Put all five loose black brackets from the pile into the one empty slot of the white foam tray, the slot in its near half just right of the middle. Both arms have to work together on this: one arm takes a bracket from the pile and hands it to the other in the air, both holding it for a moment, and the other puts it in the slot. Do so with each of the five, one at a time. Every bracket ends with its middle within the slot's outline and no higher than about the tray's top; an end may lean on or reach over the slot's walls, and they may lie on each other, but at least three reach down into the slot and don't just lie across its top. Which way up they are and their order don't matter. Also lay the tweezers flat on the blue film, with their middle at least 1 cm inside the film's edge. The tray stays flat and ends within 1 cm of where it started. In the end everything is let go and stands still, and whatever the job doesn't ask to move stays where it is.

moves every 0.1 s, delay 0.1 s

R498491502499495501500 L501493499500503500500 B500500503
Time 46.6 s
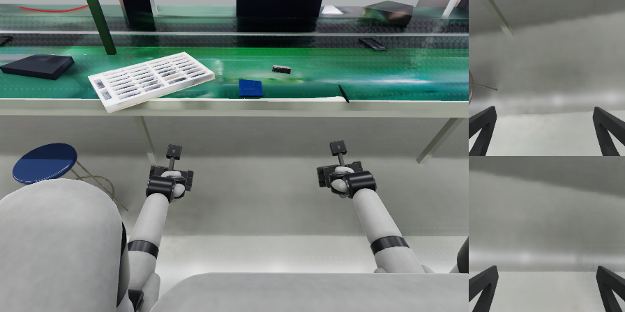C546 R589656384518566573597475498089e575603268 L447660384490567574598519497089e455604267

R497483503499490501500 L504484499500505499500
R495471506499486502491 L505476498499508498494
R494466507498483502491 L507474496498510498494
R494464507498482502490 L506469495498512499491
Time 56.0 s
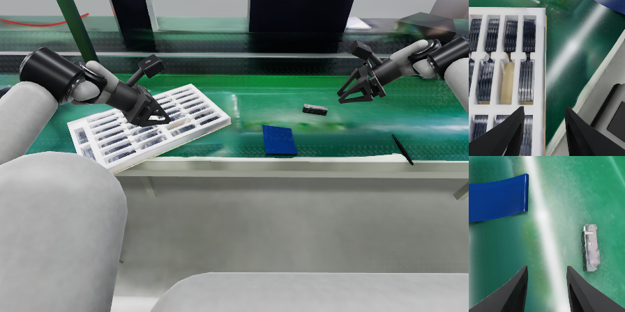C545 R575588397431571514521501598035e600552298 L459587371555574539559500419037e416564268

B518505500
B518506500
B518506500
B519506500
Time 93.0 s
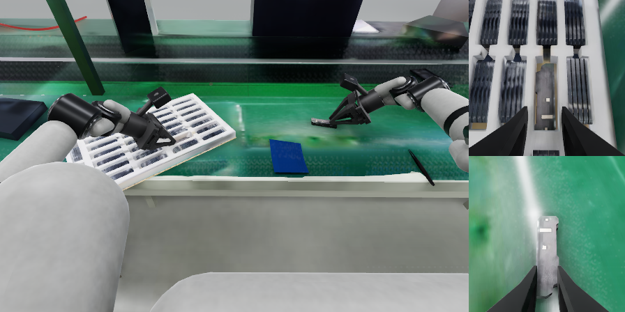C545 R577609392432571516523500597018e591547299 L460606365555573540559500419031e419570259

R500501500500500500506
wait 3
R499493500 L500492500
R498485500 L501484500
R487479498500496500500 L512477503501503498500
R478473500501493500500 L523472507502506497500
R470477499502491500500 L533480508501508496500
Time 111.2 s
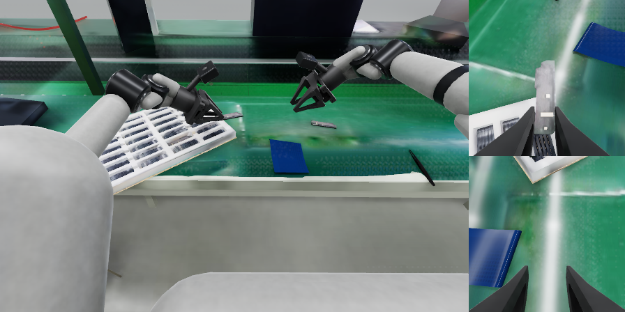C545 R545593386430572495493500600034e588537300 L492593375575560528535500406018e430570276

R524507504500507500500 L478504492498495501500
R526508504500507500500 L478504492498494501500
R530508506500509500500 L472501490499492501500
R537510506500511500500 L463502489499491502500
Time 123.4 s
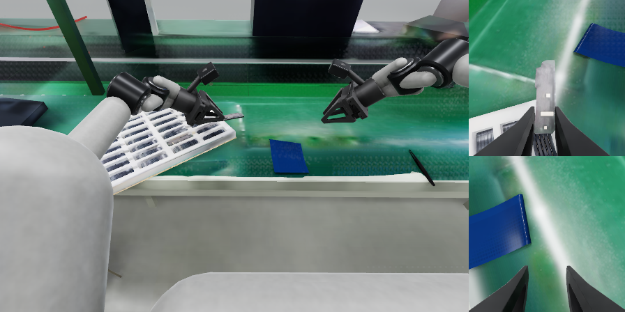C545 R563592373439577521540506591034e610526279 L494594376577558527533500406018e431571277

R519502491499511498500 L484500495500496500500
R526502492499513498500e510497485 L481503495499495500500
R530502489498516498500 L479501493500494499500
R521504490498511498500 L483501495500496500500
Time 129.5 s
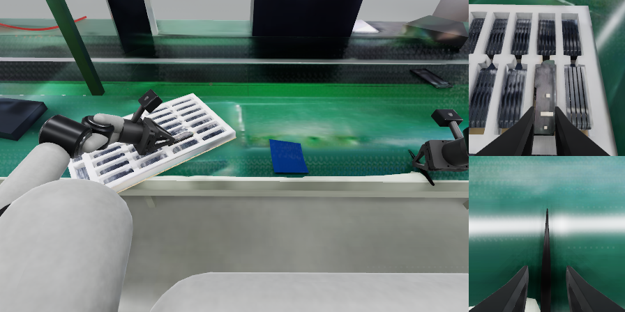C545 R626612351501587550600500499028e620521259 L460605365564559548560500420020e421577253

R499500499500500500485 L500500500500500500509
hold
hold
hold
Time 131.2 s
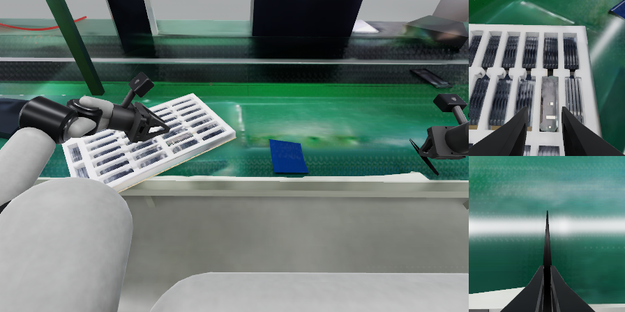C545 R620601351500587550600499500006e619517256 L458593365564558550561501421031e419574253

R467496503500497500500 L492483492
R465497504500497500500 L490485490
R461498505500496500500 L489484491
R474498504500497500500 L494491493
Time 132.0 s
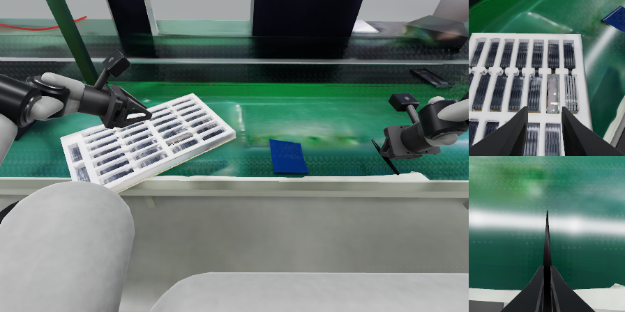C545 R594603350496588546600501508006e616516261 L451581361564559550561501421031e417571251

R477482517505497499500 L499499497
R472488513503497499500 L501501497
R464496507501496499500 L501500497
R473493509502497499500 L500500497
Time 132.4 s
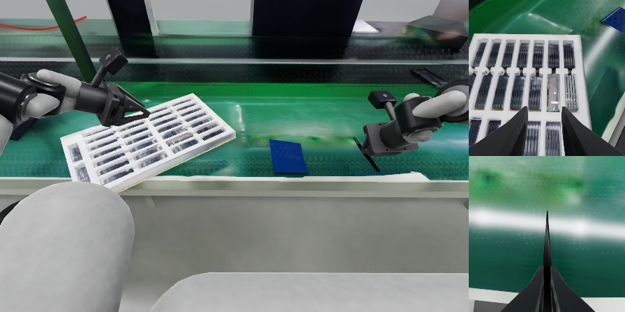C545 R583602351493588547599501512006e610510266 L450580361564559550561501420031e417570251

R475489511503497499500e480485513
R473493510503498499500
R463495508502496499500
R472494507502497500500
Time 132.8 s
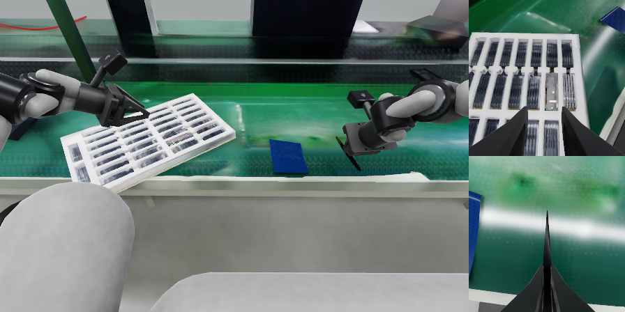C545 R571601353492588547599501516006e602505272 L450580360564559549560501420031e417570251

R476493508502497499500
R474496507501498499500
R463497507501496499500
R473494508502497499500
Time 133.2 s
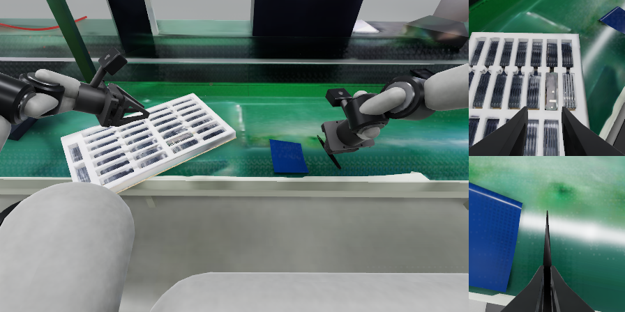C545 R559601353490588547598501519006e594502277 L450580360564559549560500420031e416570251

R476496507502497499500
R474498507 Le497495499
R469498507502497499500 Le497495499
R470503506502496499500 L498500502
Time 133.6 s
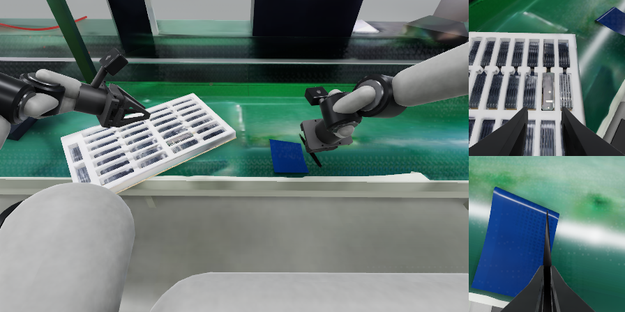C545 R548601354488588547597501523006e586500282 L451580359565559547559499420031e416569251

R480509507 L499500502
R490509505
R493509504501499500500
R497512503
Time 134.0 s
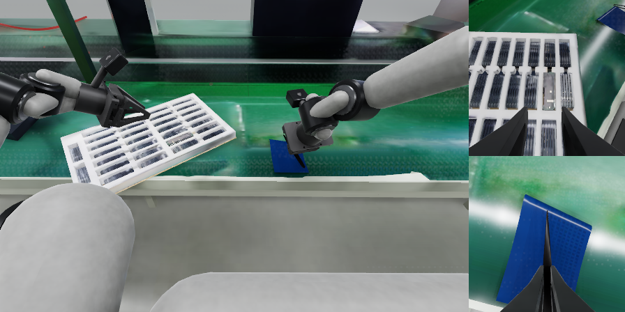C545 R540603356487587548597500526006e579501286 L451580360565559548560500420031e416569251

R498513503
R498509502
R499506504
R501506505
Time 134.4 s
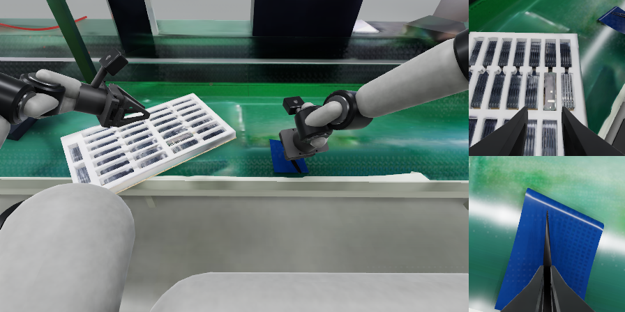C545 R539608355487587547597501526006e578503288 L451580360565559548560500420031e416569251

R501507504
R501507503
R501506503
R501504504
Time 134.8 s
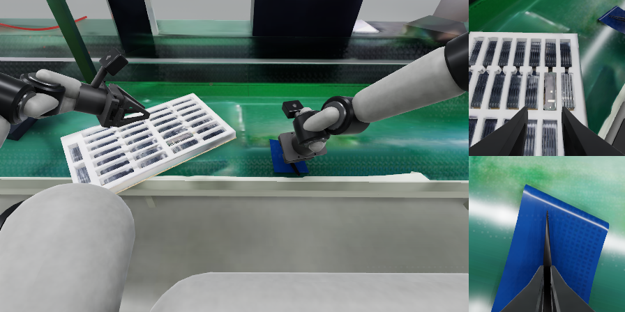C545 R539611355487587547597501526006e578505289 L451580360564559548560500420031e416569251

R501501504
R501499504
R501498504
R501498504
R501498504
R500499503
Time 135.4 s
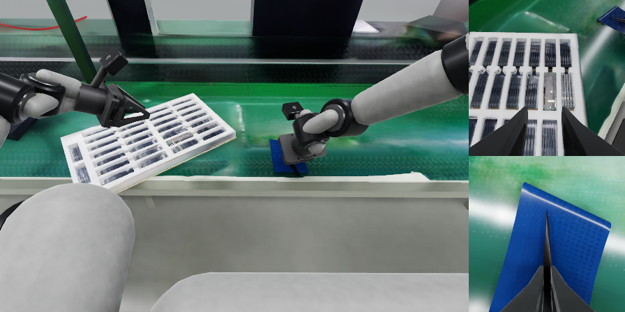C545 R539612356487587547597501526006e578505290 L451580360565559548560500420031e416569251

R500499502
hold
hold
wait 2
R500500500500500500520
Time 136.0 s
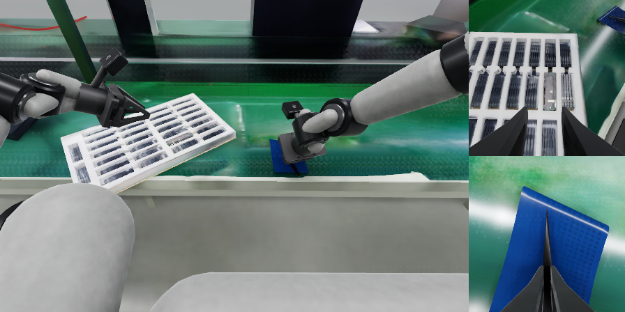C545 R539611356487587548597500526006e578505290 L451580360565559548560500420031e416569251

R500500500500500500520
R500500500500500500513
hold
hold
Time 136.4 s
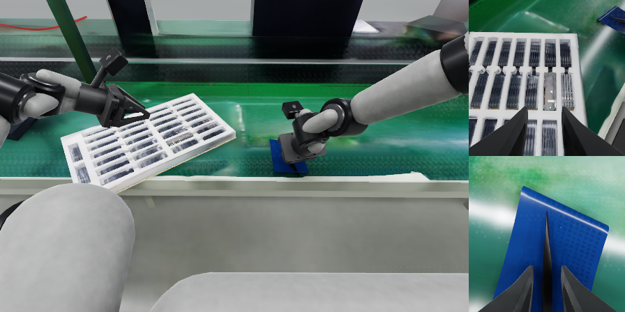C545 R539611356487587548597500526025e578505289 L451580360565559548560500420031e416569251

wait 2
R500493500
R500486500
R501476500
R504470499
R508465499
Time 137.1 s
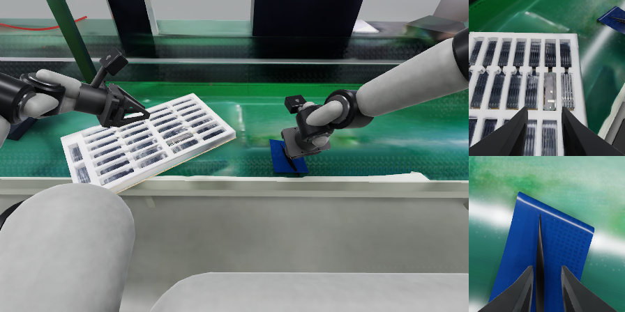C545 R541606357489587548597498526025e579502287 L451580360565559548560500420031e416569251

R515464499
R519467499e522489478
R519469499e523492479
R517477498
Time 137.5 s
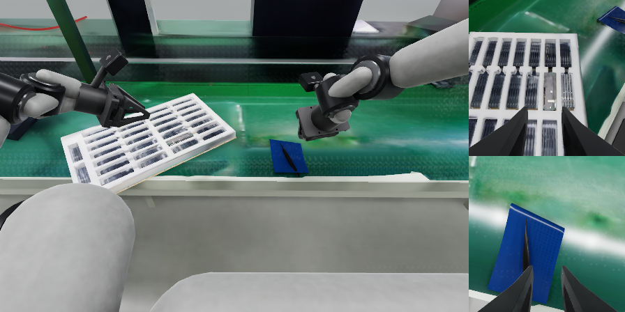C545 R547592357488586549597499526025e584496279 L451580360565559548560500420031e416569251

R515485496
R503491497
R498497497
R496501497
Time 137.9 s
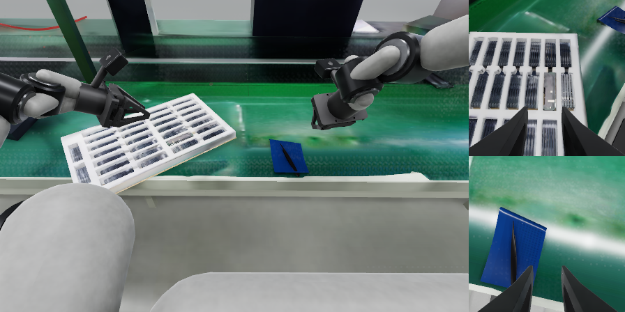C545 R553586358489586549597499524025e588494275 L451580360565559548560500420031e416569251

R495501497
R496501497
R497501498
R498500499
hold
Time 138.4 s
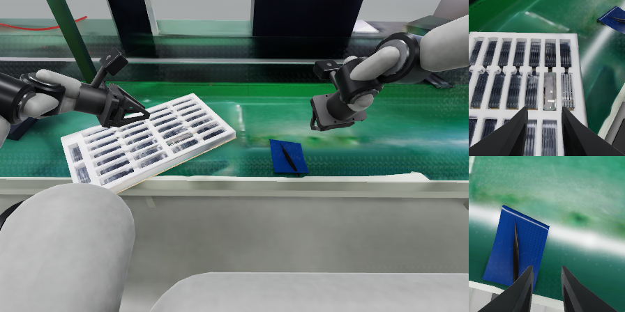C545 R553586357488587549597499525025e587494275 L451580360565559548560500420031e416569251

hold
hold
hold
hold
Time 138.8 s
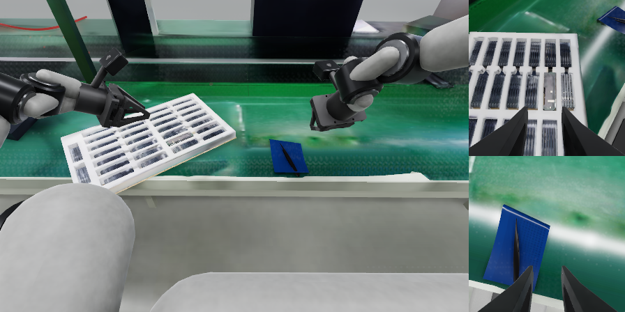C545 R552587357488587548597499525025e587494275 L451580360565559548560500420031e416569251

hold
hold
hold
hold
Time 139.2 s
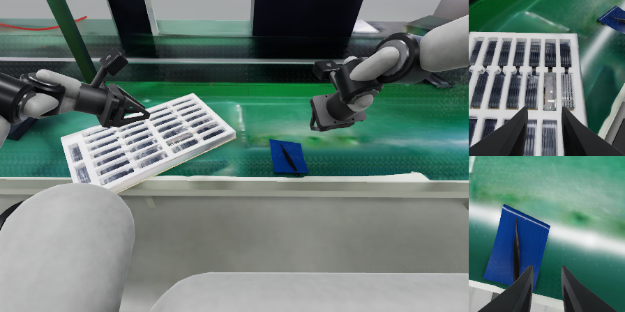C545 R552587357488587548597499525025e587494275 L451580360565559548560500420031e416569251

hold
hold
hold
hold
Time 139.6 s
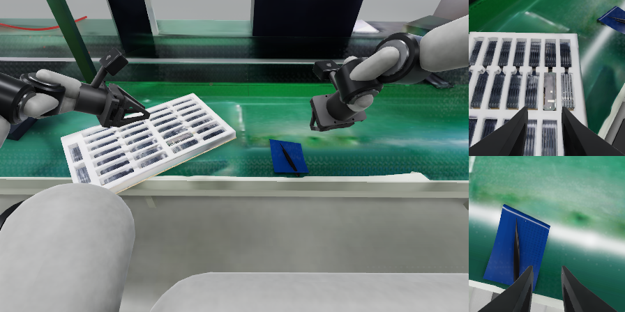C545 R552587357488587548597499525025e587494275 L451580360565559548560500420031e416569251

done
